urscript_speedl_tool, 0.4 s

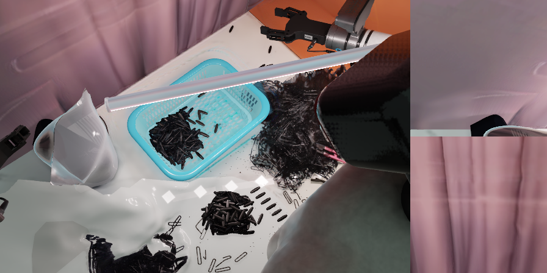R 161 642 611, -81 26 53, 55 2 83, 62. L -317 517 239, -23 71 67, 82 -23 52, 48. Camera 789, 0 90 43, 100 0 0

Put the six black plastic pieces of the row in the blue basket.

speedl(in_tool([0.000, 0.000, 0.000, 0.00, 0.00, 0.00]), a=5) # right
rq_move(0) # right
speedl(in_tool([-0.083, 0.059, -0.032, 0.00, -0.27, -0.31]), a=5) # left
rq_move(84) # left
